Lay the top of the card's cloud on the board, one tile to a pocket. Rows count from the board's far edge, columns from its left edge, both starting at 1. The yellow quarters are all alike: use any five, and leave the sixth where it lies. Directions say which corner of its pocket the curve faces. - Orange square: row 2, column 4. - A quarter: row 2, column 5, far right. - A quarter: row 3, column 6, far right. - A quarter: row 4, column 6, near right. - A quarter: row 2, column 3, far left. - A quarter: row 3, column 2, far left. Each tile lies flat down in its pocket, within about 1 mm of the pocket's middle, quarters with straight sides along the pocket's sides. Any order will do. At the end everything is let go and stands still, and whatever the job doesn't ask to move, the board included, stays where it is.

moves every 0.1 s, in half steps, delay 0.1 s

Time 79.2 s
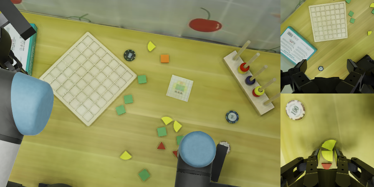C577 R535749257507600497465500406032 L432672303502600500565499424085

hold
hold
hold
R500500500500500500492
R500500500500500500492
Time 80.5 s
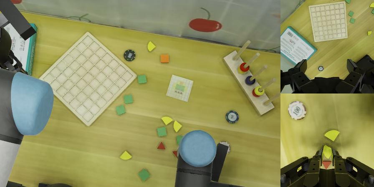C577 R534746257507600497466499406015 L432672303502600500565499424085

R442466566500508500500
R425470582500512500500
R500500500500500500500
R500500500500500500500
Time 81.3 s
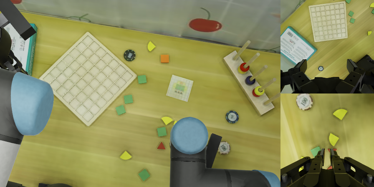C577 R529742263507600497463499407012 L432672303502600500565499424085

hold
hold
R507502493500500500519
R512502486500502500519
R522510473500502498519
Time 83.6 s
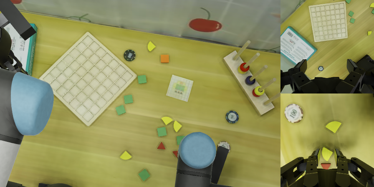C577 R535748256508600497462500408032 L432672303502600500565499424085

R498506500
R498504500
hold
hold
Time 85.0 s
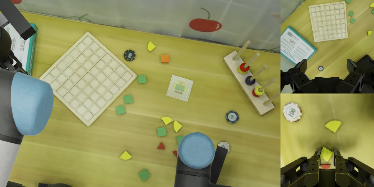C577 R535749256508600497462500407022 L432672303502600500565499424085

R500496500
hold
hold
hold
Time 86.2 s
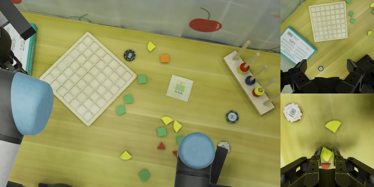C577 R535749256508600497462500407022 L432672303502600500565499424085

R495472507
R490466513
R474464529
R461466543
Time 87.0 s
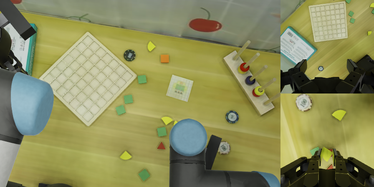C577 R527741265508600497463500407022 L432672303502600500565499424085

R381488626500492500490
R369492635500490500490
R362498644500490500490
R355500649500490500490
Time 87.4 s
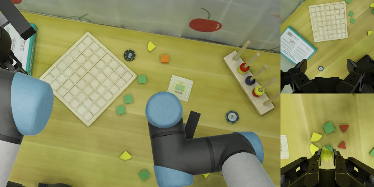C577 R513739280508600497467500406022 L432672303502600500565499424085

R352506654500490500490
R350508656500490500490
R352512654498490500490
R353516650498490500490
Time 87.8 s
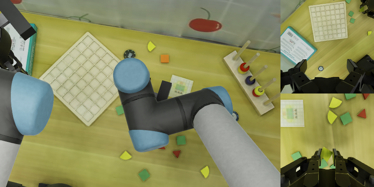C577 R496739299508600498471501404022 L432672303502600500565499424085

R360518645498490500490
R364522640500490500490
R376524628500490500490
R384526619500492500490
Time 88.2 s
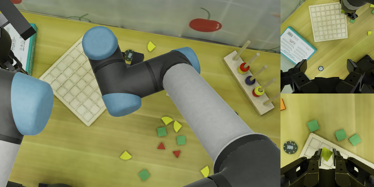C577 R479741317508600498475500403022 L432672303502600500565499424085

R400526603500492500490
R412528590498494500490
R433528569
R450530551
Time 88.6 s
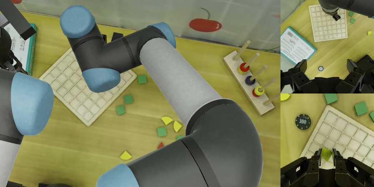C577 R467744329508600498478500403022 L432672303502600500565499424085

R467528532
R481526517
R491518509
R495514503
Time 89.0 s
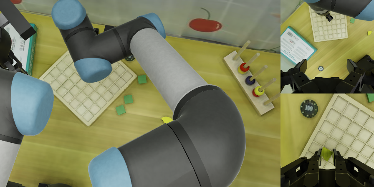C577 R463747333509600498478500402022 L432672303502600500565499424085

R498508502
R498506500
R498504500
R500504500
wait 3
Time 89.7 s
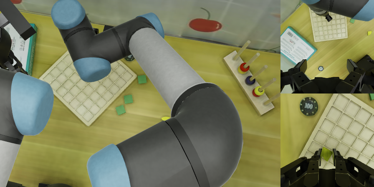C577 R463748333509600498478500402022 L432672303502600500565499424085

hold
hold
hold
R498500500
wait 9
R500500500500500500514
R500500500500500500509
R500500500500500500509
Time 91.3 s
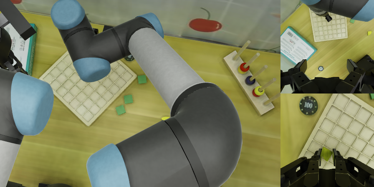C577 R463748333509600498478500402022 L432672303502600500565499424085

R500500500500500500509
R500494500500500500509
R500488500
R507476495500502500500
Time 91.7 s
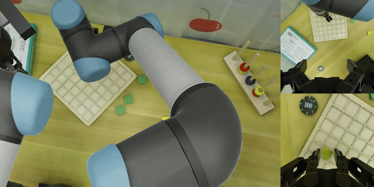C577 R463748333509600498478499402031 L432672303502600500565499424085

R514464488502506502500
R534460473502516502500
R552458459502526502500
R577464440502538502500
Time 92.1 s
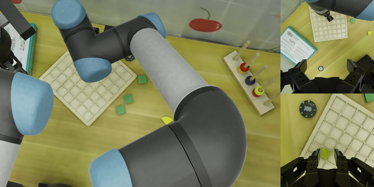C577 R465744331508600497475500403031 L432672303502600500565499424085

R596468425501548504500
R614474409503556505500
R628480397503564505500
R642486385503570505500
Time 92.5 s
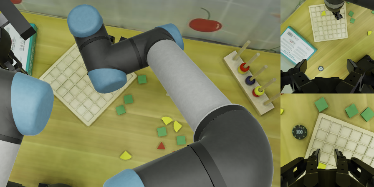C577 R475741324506600497459500409031 L432672303502600500565499424085

R651492378503574505500
R656498373503578505500
R658504369505580505500
R656510371505580505500
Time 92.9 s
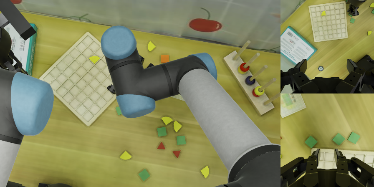C577 R495740308503600496430500428031 L432672303502600500565499424085

R654514373505578505500
R645518380506574503500
R636520386506568503500
R620524398504560503500
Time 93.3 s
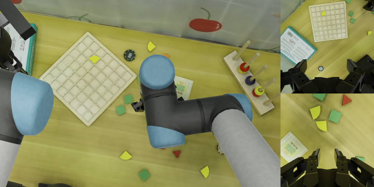C577 R513742293501600498411500454031 L432672303502600500565499424085

R604526410504554501500
R581528429504542501500
R563530444504532501500
R540526463502522500500
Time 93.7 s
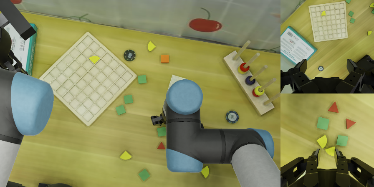C577 R525745283500600499404500473031 L432672303502600500565499424085

R526522477502514500500
R514516488500508500500
R507510493
R503506496
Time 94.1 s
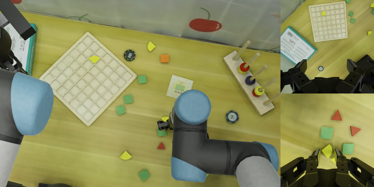C577 R528747281500600500402500479031 L432672303502600500565499424085

R503504496
hold
hold
hold
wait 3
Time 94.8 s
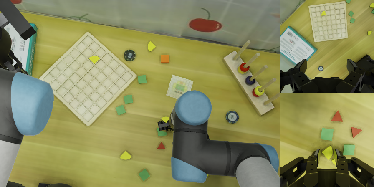C577 R528748280500600499402500479031 L432672303502600500565499424085

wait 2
R500504502
R499508504
R500508502
R500510502
R500506500
R500506500
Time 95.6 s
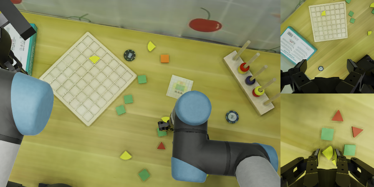C577 R528749280500600500402500479031 L432672303502600500565499424085

hold
hold
hold
hold
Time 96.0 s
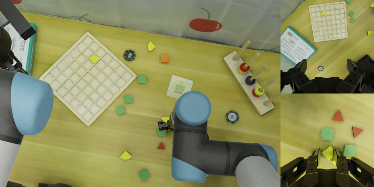C577 R528749280500600500402500479031 L432672303502600500565499424085

hold
R500500500500500500493
R500500500500500500493
R500498500500500500488
R500498500500500500488
R500496500500500500491
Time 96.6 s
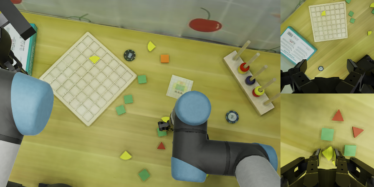C577 R528749280500600499402500479024 L432672303502600500565499424085

R500496500500500500495
R500488500500500500490
R500478502502500500490
R493468507502504500490
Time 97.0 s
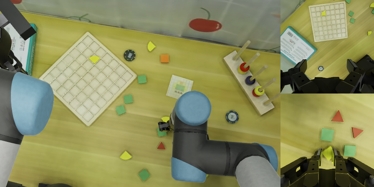C577 R528749280500600499402500479022 L432672303502600500565499424085

R486460512502508500490
R466458525502520500490
R448460537500530500490
R424464554500544500490
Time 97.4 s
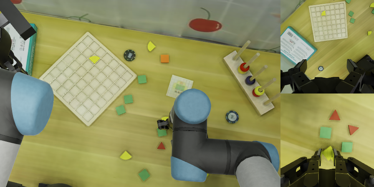C577 R526745281500600500402500483022 L432672303502600500565499424085

R405468567500556500490
R385474580500568500490
R370478590502576500490
R354484598502586500490
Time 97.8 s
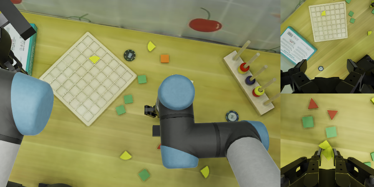C577 R515741290500600499400500508022 L432672303502600500565499424085

R341490604502592500490
R332496611500596500490
R328500614500600500490
R326504614500602500490
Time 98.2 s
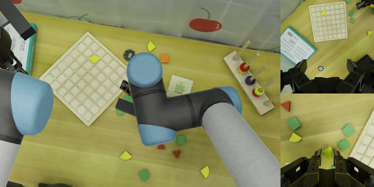C577 R496740303500600500411500545022 L432672303502600500565499424085

R326508614500602500490
R330512611500598500490
R335516607500596500490
R346520601500588500490
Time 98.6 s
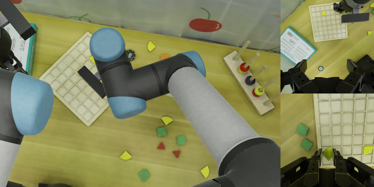C577 R476741316500600500437500578022 L432672303502600500565499424085

R355522594500584500490
R373524583500572500490
R388526573500564500490
R413526556500550500490
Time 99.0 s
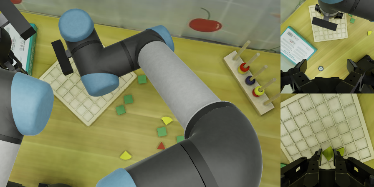C577 R460743327500600500466500594022 L432672303502600500565499424085

R433528543500538500490
R456524526500524500490
R471522516500514500490
R483514508500508500490
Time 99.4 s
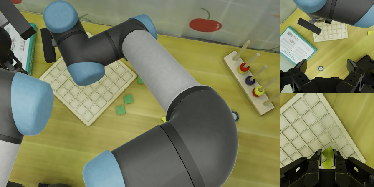C577 R453747332500600500481500598022 L432672303502600500565499424085

R489510505
R493504503
R496502501
R496500501
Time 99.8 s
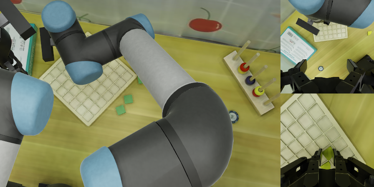C577 R452748333500600499483501598022 L432672303502600500565499424085

R496500501
R496500501
hold
hold
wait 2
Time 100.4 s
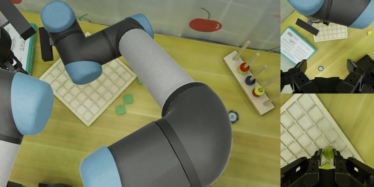C577 R451748333500600500483500598022 L432672303502600500565499424085

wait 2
R500500500500500500514
R500500500500500500509
R500500500500500500509
R500500500500500500509
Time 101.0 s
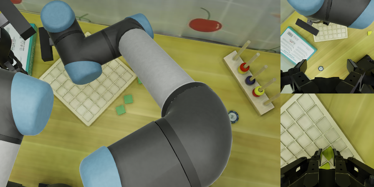C577 R451748333500600500483500598023 L432672303502600500565499424085

R500494500500500500509
R500488500
R505476491
R509464483
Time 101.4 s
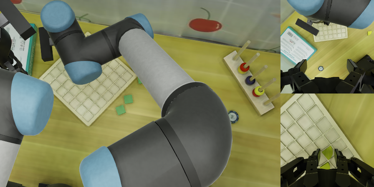C577 R451747333500600500483500598031 L432672303502600500565499424085

R520460460
R531460442500502500500
R543464413500504500500
R554468393500506500500
